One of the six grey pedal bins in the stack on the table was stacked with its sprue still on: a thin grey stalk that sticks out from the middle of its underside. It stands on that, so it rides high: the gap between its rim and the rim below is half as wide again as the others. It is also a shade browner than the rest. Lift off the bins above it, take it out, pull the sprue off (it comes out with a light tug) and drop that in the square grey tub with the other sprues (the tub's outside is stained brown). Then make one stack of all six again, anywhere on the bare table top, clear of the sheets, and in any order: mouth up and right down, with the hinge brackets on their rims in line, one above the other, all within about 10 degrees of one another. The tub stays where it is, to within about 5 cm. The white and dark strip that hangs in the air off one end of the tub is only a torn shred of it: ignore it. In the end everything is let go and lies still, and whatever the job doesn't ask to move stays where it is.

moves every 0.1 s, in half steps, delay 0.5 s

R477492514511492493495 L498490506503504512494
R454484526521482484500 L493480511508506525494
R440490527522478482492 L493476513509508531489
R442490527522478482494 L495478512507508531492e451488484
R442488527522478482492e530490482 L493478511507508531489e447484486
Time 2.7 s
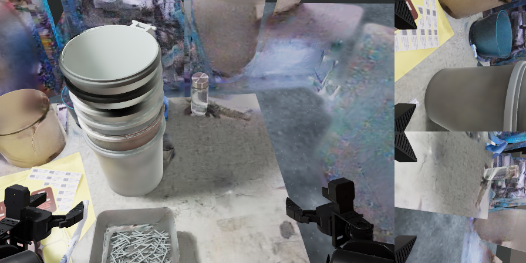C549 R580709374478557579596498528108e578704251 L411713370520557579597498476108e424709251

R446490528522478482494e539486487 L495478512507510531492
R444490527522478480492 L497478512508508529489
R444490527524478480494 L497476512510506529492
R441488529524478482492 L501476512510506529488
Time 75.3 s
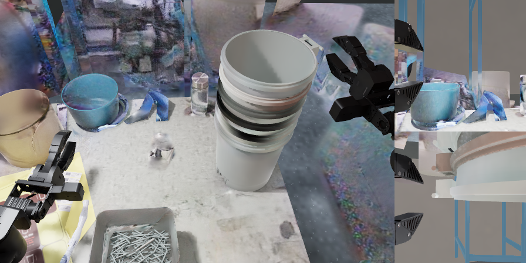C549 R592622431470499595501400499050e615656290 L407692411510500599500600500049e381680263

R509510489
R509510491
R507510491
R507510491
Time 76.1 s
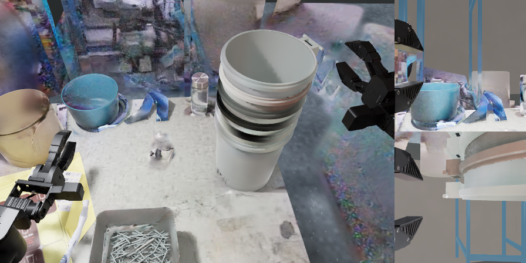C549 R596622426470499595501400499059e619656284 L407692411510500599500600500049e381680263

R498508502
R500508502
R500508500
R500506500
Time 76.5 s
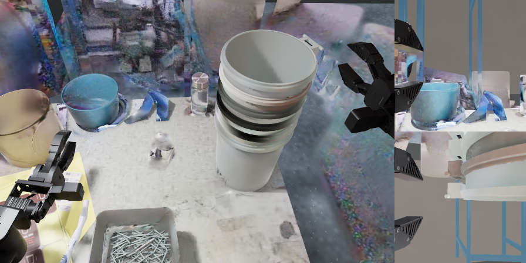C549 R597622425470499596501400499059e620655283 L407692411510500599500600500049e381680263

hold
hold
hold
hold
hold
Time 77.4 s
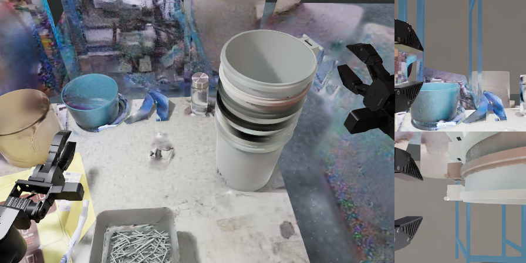C549 R597623425470500595500400500059e620655283 L407692411510500599500600500049e381680263

hold
hold
hold
hold
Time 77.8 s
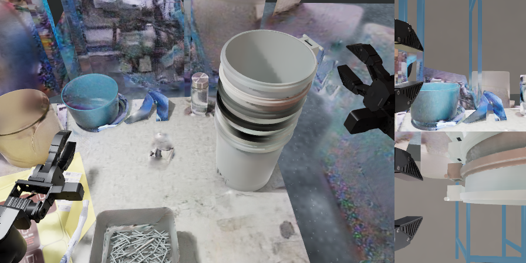C549 R597623425470500595500400500059e620655283 L407692411510500599500600500049e381680263

done
